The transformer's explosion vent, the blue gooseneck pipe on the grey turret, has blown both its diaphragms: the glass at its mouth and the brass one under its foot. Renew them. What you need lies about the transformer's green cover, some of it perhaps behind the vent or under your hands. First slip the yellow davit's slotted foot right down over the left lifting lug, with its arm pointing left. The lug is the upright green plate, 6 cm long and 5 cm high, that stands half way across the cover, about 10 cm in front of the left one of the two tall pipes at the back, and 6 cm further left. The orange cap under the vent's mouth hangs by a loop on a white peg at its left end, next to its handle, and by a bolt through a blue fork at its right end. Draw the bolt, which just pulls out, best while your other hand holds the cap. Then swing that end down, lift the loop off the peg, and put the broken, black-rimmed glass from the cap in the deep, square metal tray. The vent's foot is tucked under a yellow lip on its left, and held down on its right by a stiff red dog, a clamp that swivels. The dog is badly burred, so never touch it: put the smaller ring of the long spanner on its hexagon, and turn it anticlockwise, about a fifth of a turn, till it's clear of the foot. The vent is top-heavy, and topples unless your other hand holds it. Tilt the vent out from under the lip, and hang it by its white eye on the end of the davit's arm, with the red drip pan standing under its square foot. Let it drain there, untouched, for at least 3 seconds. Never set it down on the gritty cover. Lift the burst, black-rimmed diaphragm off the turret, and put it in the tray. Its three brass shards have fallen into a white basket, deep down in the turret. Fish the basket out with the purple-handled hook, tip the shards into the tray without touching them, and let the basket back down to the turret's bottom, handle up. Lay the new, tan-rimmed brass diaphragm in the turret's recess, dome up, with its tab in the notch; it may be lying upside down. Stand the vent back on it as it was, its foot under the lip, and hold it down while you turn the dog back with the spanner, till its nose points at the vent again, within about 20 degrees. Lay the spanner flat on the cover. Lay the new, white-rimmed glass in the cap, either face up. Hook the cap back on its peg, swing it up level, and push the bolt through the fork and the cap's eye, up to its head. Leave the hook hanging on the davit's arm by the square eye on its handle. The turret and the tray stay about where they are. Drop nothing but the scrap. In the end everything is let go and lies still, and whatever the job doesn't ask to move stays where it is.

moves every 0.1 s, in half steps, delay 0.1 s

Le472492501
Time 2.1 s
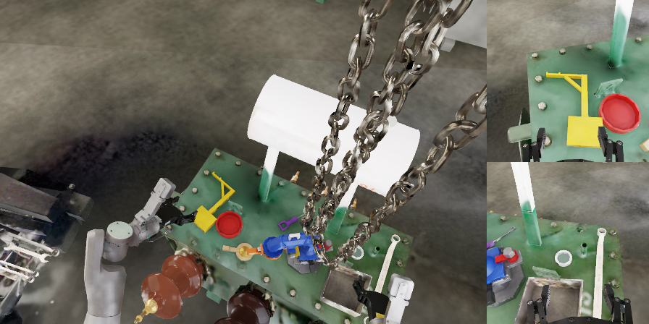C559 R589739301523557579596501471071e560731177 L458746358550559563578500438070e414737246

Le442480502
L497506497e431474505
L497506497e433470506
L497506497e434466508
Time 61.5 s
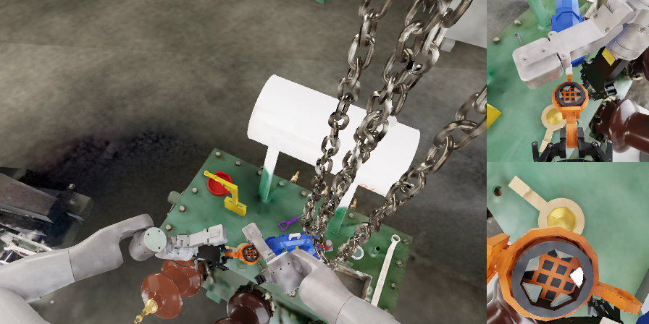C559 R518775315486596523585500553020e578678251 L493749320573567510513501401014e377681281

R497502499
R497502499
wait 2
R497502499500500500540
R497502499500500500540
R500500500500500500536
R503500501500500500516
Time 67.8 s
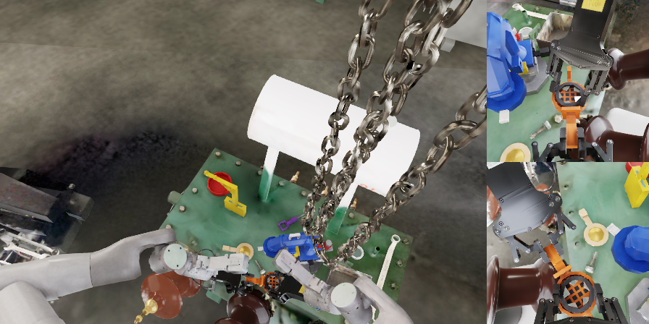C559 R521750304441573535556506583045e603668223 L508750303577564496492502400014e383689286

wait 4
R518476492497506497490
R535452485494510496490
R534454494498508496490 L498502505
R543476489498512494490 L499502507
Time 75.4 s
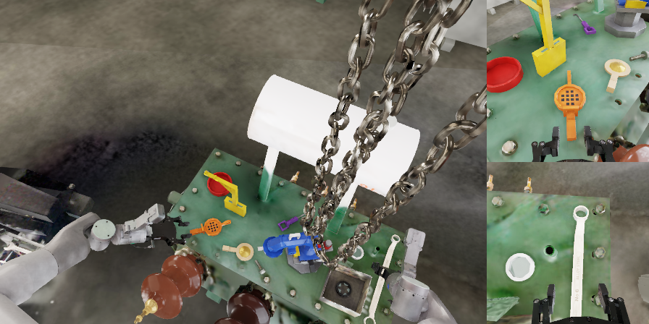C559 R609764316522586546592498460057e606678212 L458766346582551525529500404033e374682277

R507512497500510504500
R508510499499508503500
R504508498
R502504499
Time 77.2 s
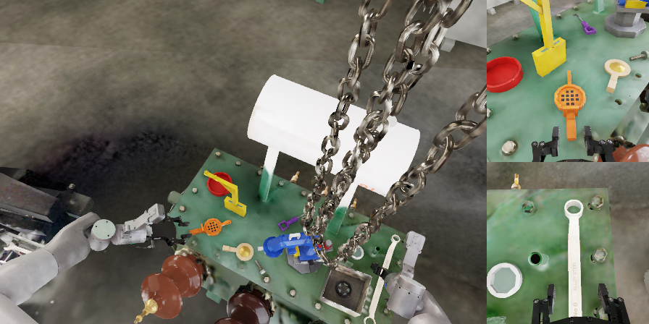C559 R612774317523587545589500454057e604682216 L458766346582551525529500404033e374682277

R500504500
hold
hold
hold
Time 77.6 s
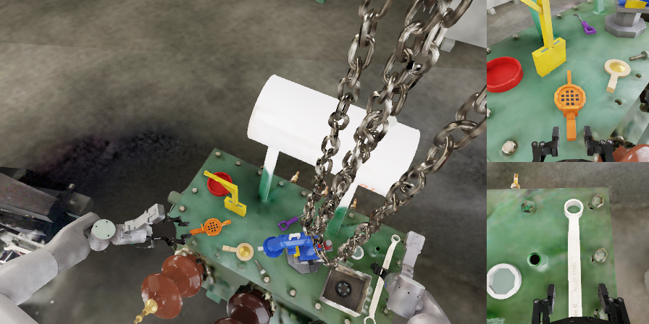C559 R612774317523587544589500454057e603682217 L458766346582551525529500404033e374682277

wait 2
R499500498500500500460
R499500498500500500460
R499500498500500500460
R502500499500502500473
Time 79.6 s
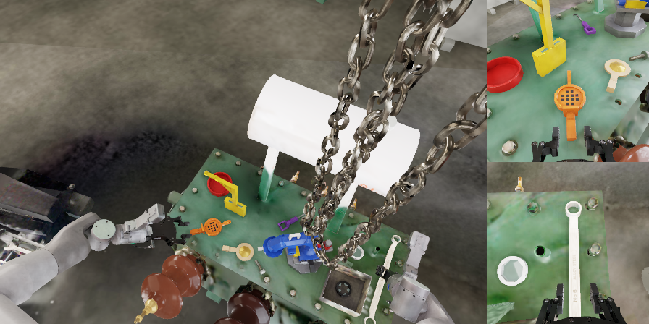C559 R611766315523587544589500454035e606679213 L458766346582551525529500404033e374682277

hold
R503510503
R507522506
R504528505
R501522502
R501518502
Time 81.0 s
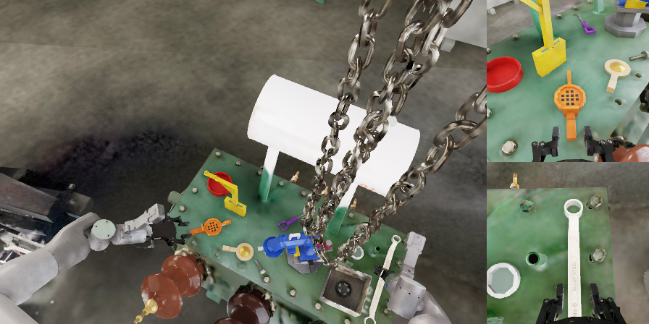C559 R612774317523587544589500454035e604682216 L458766346582551525529500404033e374682277

hold
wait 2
R500500500500502500465
R500500500500502500465
R498500501500500500477
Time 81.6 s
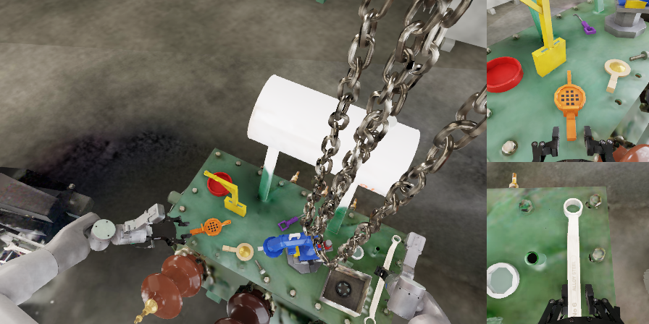C559 R612774317523587544589500454013e604682216 L458766346582551525529500404033e374682277

hold
hold
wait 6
R494466492500500500536
R490434480500500500536
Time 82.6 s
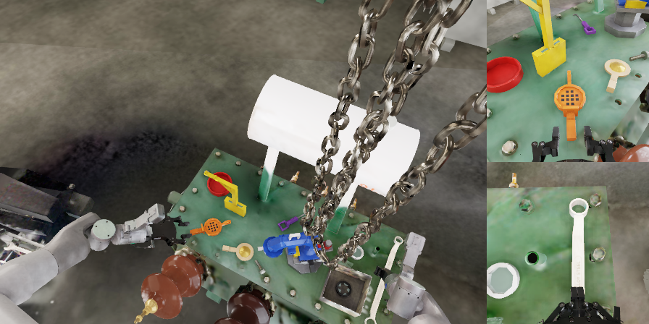C559 R612774316523587544589500454004e604682216 L458766346582551525529500404033e374682277

R498446490502500499528
R506478498502500499509
R504498498
hold
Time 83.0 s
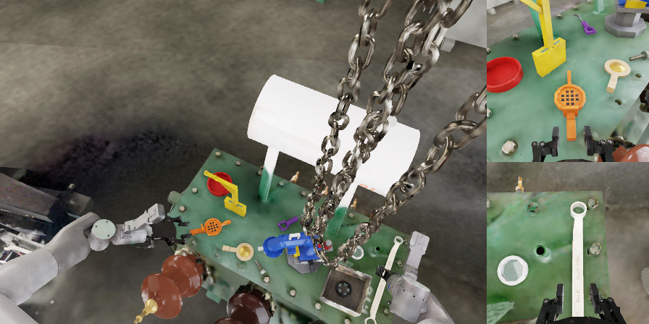C559 R611766315523587544589500454035e606679212 L458766346582551525529500404033e374682277

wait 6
R506512500500502500500
R510522502
R509528501500504500500
R504522500
R501520502
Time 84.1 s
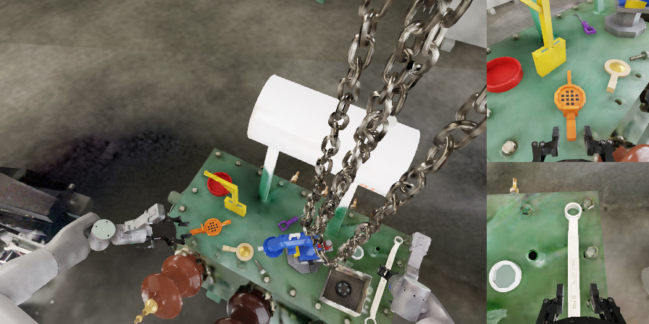C559 R613769315524586544588500452035e605680213 L458766346582551525529500404033e374682277

R499518503
R499518503
R501518502
R502518504
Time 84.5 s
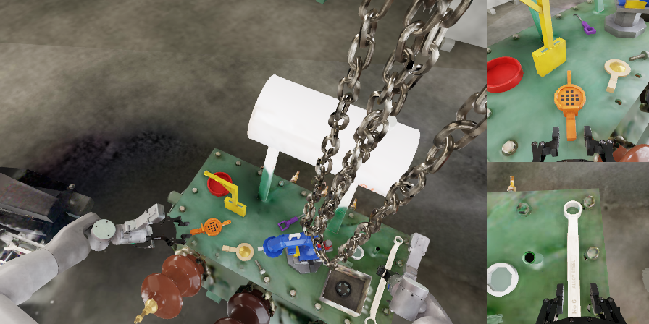C559 R613772316524586544588500452035e604681215 L458766346582551525529500404033e374682277

R501514502
R498508501
R497506499
R497504499
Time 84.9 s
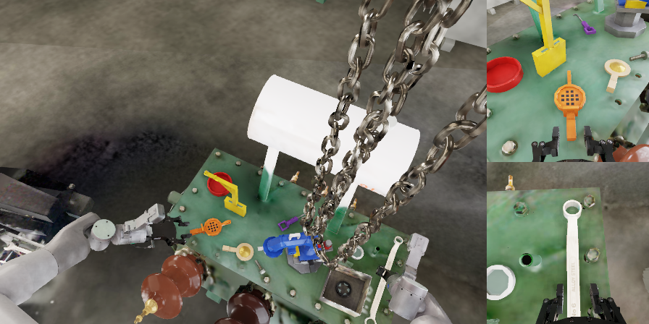C559 R614774316524587544588500452035e604682216 L458766346582551525529500404033e374682277

R497504499
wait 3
R500502500500500500464
R500500500500500500464
R500500500500500500477
hold
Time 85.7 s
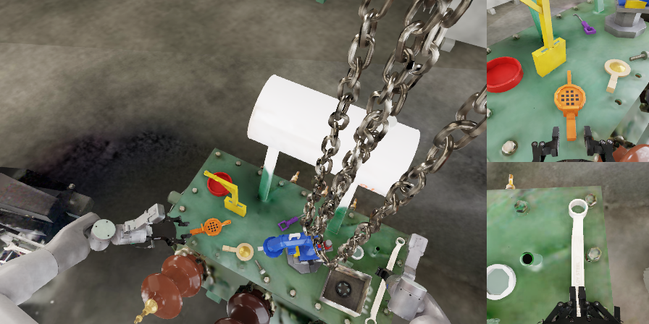C559 R613774316524587544588500452002e604682216 L458766346582551525529500404033e374682277

hold
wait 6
R495466489500500500536
R490434480500500500536
R494444492502500499528
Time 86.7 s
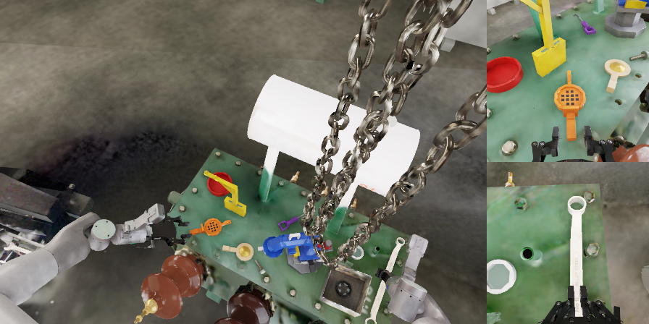C559 R613771314524587543588500452017e605681214 L458766346582551525529500404033e374682277

R499474503502500499509
R498496501
hold
hold
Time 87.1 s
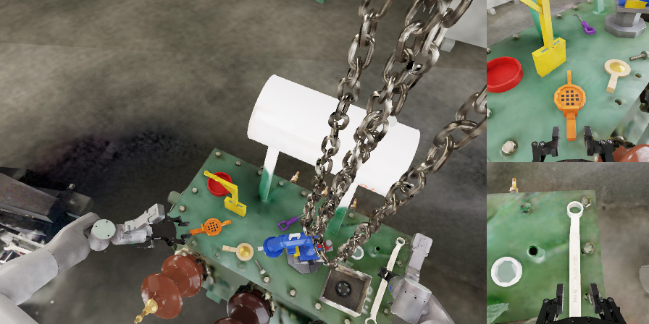C559 R612766313524587544588499452035e606679212 L458766346582551525529500404033e374682277

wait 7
R503512503
R509524505500502500500
R508530503
R504524498
R502520499
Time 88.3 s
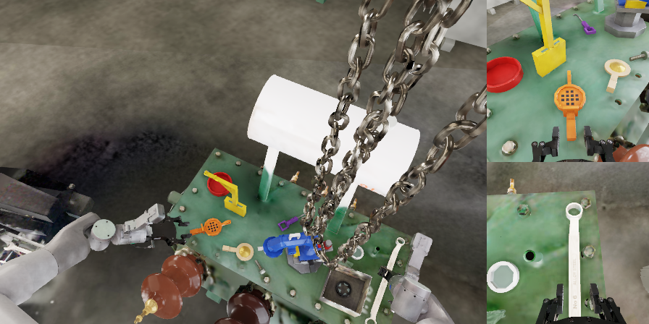C559 R613769315525586544587500451035e605680213 L458766346582551525529500404033e374682277

R503520503
R501520502
R501520502500502500500
R503520501
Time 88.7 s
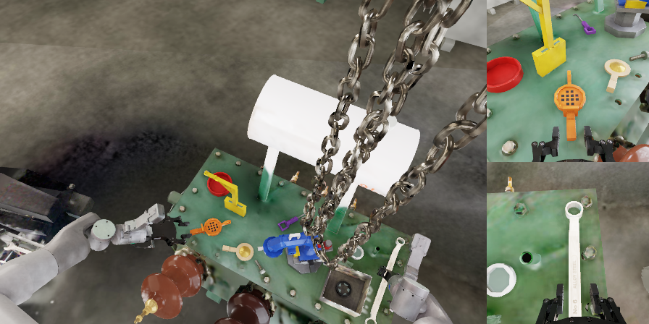C559 R614772315525586544587500451035e605681214 L458766346582551525529500404033e374682277

R502516499
R501510497
R499506498
R499506498
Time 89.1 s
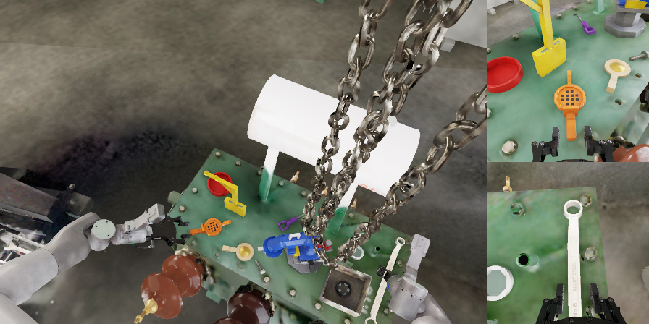C559 R614774315525586544587500451035e604682215 L458766346582551525529500404033e374682277

R499506498
hold
hold
hold
R500500500500500500464
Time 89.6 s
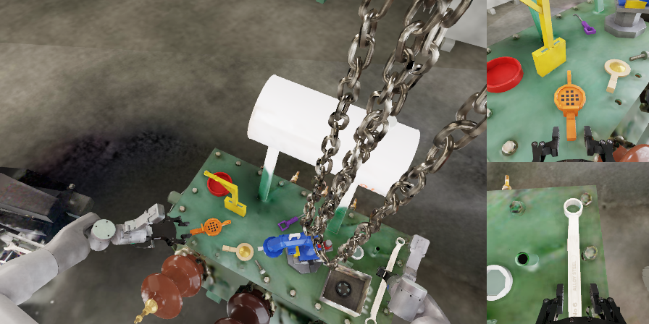C559 R614774315525586544587500451035e604682215 L458766346582551525529500404033e374682277

R500500500500500500464
R500500500500500500477
hold
hold
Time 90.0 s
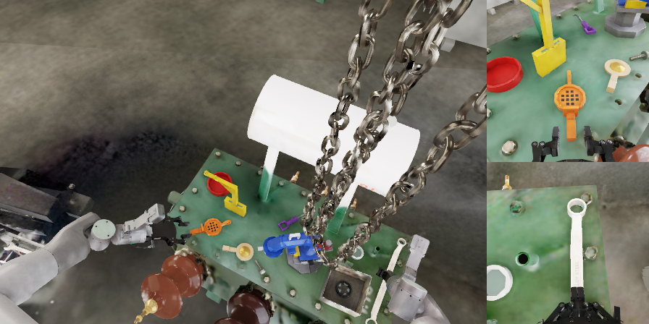C559 R614774315525586544587500451000e604682215 L458766346582551525529500404033e374682277

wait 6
R494466492500500500536
R491434482500500500536
R494444492502500499528
R501474502502500499509
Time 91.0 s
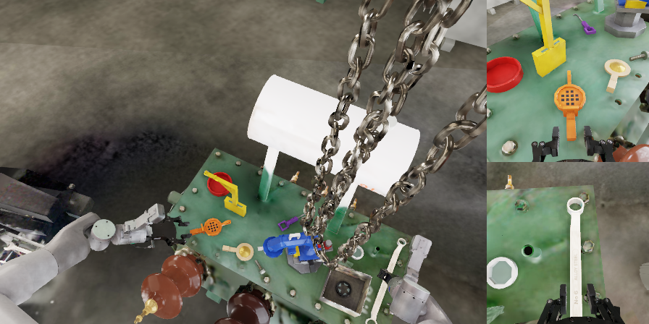C559 R613768313525587543587499450031e606680212 L458766346582551525529500404033e374682277

R498494501
R499496503
hold
hold
R498496501
R498496501
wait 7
R503514503
R507524506
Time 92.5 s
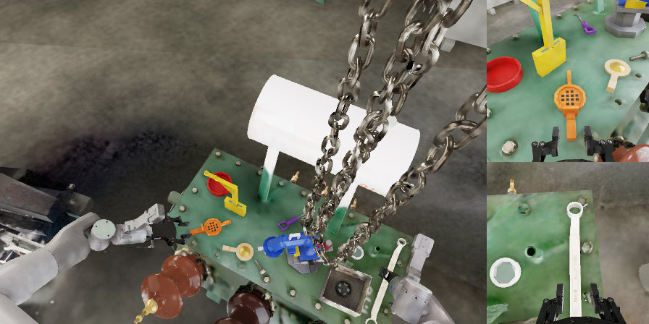C559 R613766313525586543587500451035e606679212 L458766346582551525529500404033e374682277

R506530504
R503524501500502500500
R503520501
R501520502
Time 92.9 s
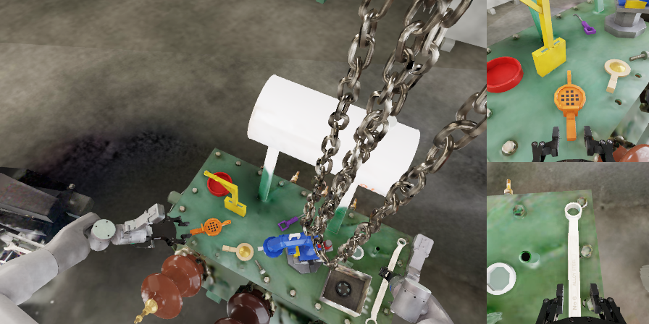C559 R614770314525586544586500450035e605681213 L458766346582551525529500404033e374682277

R501520502
R501520502
R501520502
R500516500
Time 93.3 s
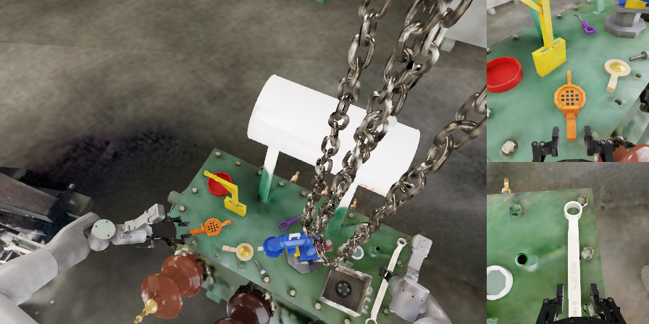C559 R615773315526586544586500450035e604682214 L458766346582551525529500404033e374682277

R500510500
R500506500
R499506498
R497506499
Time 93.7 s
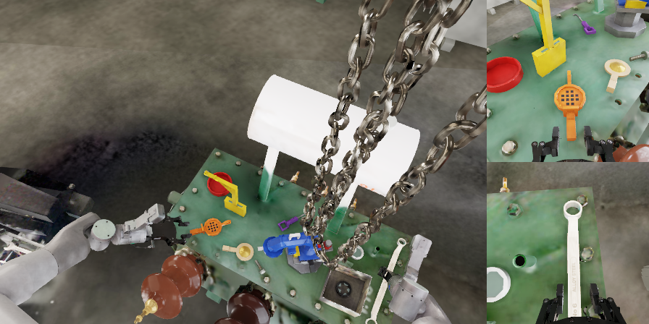C559 R615774315526586544586500450035e604682215 L458766346582551525529500404033e374682277

R497506499
R497504499
R499504498
R499504498
R499504498
R499504498
R499504498
R499504498
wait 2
R500500500500500500464
R500500500500500500464
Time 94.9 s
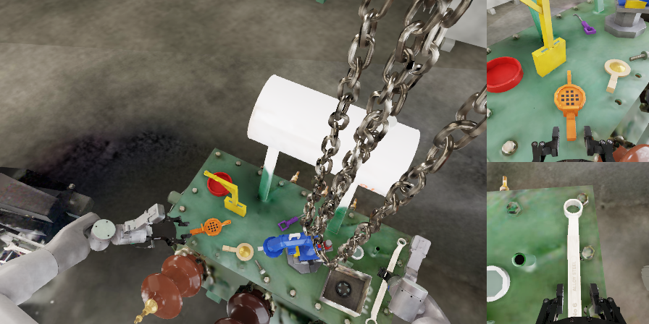C559 R615774315526586543586500450029e604682215 L458766346582551525529500404033e374682277

R500500500500500500477
hold
hold
hold
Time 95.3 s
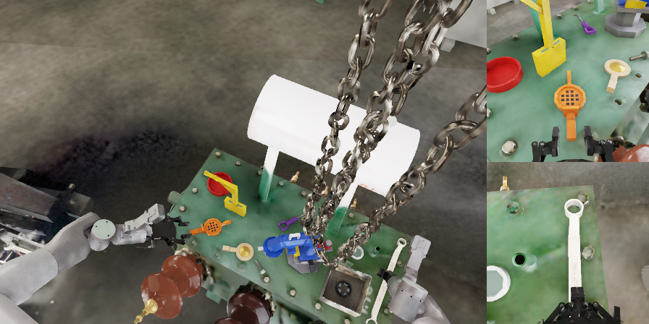C559 R615774315526586544586500450000e604682214 L458766346582551525529500404033e374682277

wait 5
R494468492500500500536
R488434481500500500536
R494444492503500501528
R501474502503500501509
R501496502
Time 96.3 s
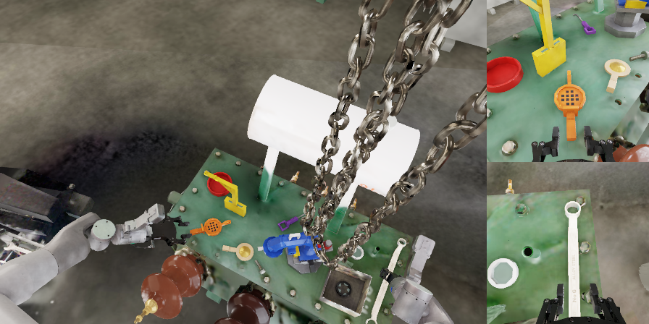C559 R614767312526586543586500450035e606679211 L458766346582551525529500404033e374682277

R499496503
R499496503
R499496503
R499496503
R499496503
R499496503
R499496503
hold
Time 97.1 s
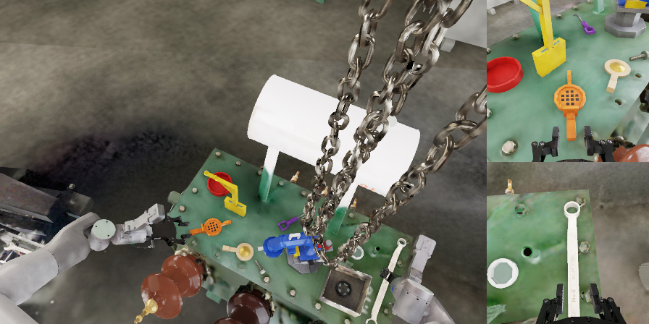C559 R614766312525587543586500450035e606679211 L458766346582551525529500404033e374682277

hold
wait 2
R502514504
R504526505
R504530505
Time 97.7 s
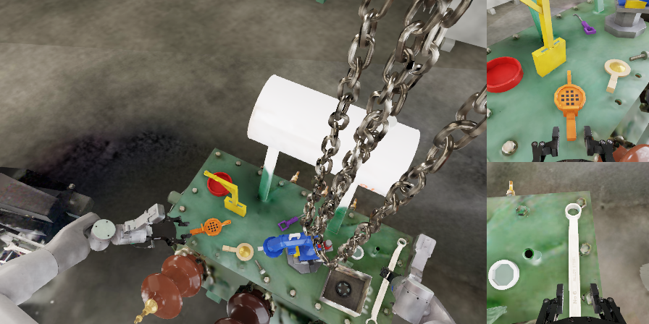C559 R614767313525586544586501450035e606679211 L458766346582551525529500404033e374682277

R503526501
R503520501
R503520501
R503520501
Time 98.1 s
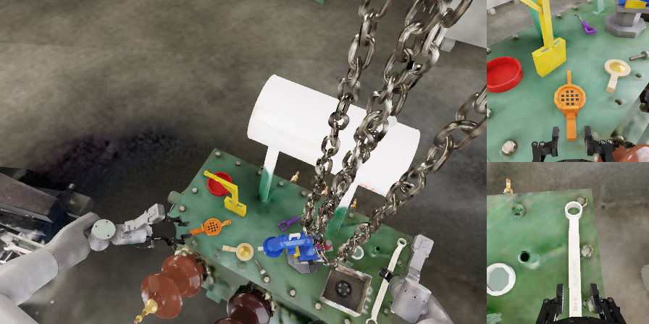C559 R614771314525586544586501450035e605681213 L458766346582551525529500404033e374682277

R503520501
R503520501
R502516499
R499510498
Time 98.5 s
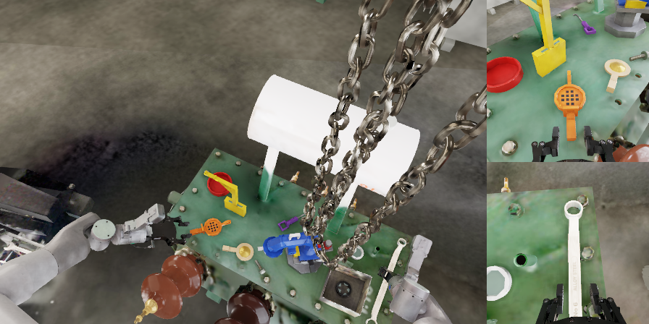C559 R615773315525586544586501450035e604682215 L458766346582551525529500404033e374682277

R501506497
R501506497
R501506497
R501506497
R501504497
hold
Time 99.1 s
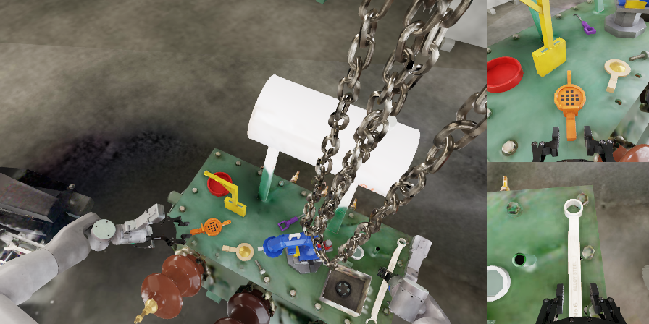C559 R615774315525586543586500450035e604682215 L458766346582551525529500404033e374682277

hold
hold
R500502500499500498464
R500502500499500498464
R500502500500500500477
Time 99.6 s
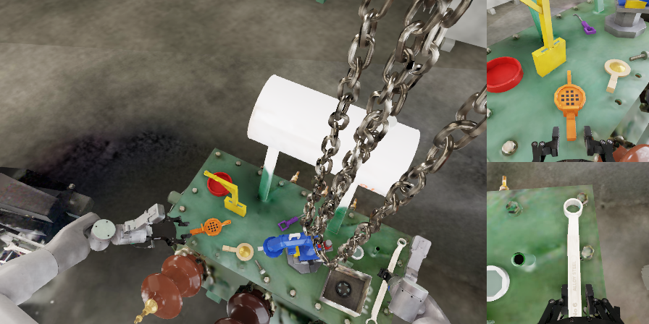C559 R615774315525586543586500450013e604682215 L458766346582551525529500404033e374682277

hold
hold
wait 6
R499502498488498507528
R500504496477496512528
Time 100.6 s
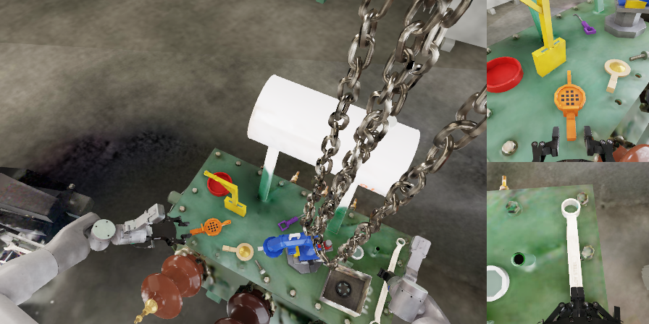C559 R615775314524587542586500450002e604682215 L458766346582551525529500404033e374682277

R500502500473496513522
R500500500500500500506
R500500500500500500500
R485522469483496511500
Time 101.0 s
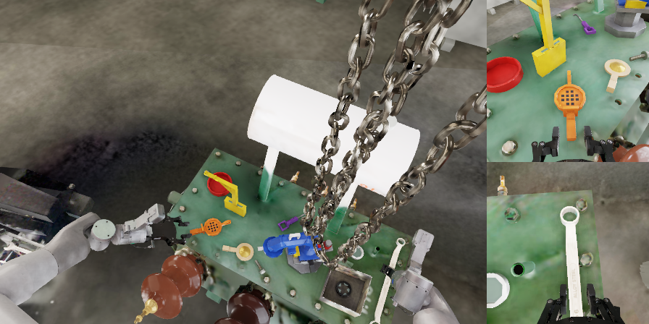C559 R616774315522590538587500450027e603682218 L458766346582551525529500404033e374682277

R502502499493500503500
R496500500
R497504497486496508500
R496506495474492515500
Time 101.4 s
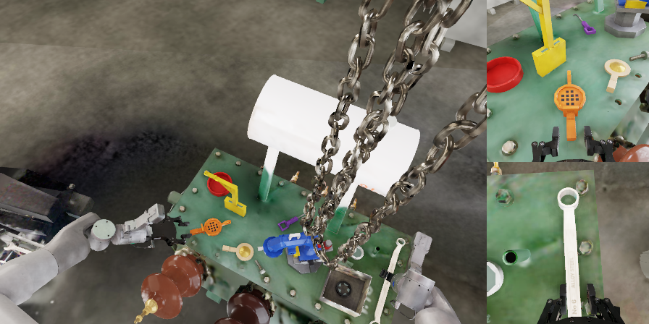C559 R615776313518593532587500451027e602682220 L458766346582551525529500404033e374682277

R498508494468492517500
R497508493468492516500
R498508494480496508500
R498506496492498501500
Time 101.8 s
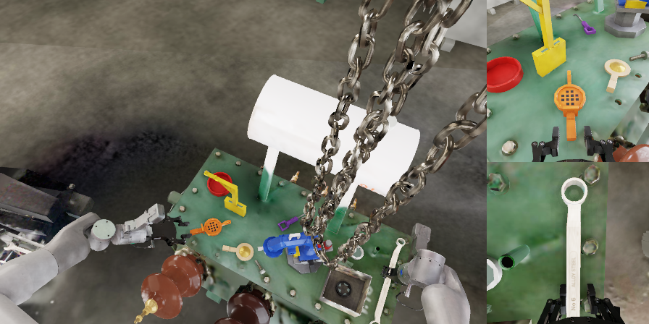C559 R615776312505599514590502455027e597681231 L458766346582551525529500404033e374682277

R498506494
R498506494
R498506494
R498506494
R498506494
R498506494
R498506494
R498506494
R498506494
R498506494
R498506494
R498506494498500501472
